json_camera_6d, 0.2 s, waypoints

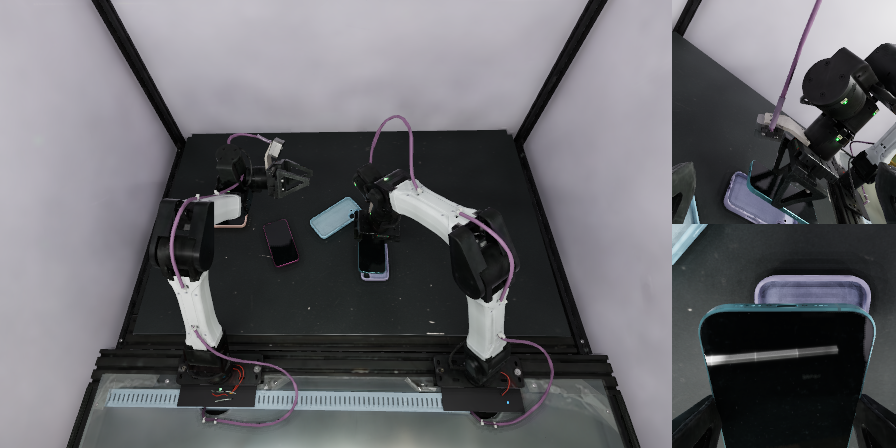R 97 38 985, -11 48 87, 99 7 8, 71. L -75 -116 922, 100 -1 -3, -3 35 -94, 93. Camera 940, -3 -52 -86
{"right": {"position": [0.097, 0.038, 0.985], "rotation": [0.026, -0.874, 0.486, 0.994, 0.075, 0.081], "gripper": 0.071}, "left": {"position": [-0.075, -0.116, 0.922], "rotation": [-0.022, -0.938, -0.346, -0.026, 0.347, -0.938], "gripper": 0.093}}

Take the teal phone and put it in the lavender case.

{"right": {"position": [0.105, 0.052, 0.991], "rotation": [0.027, -0.848, 0.530, 1.000, 0.016, -0.026], "gripper": 0.030}, "left": {"position": [-0.075, -0.116, 0.922], "rotation": [-0.022, -0.938, -0.346, -0.027, 0.347, -0.938], "gripper": 0.093}}
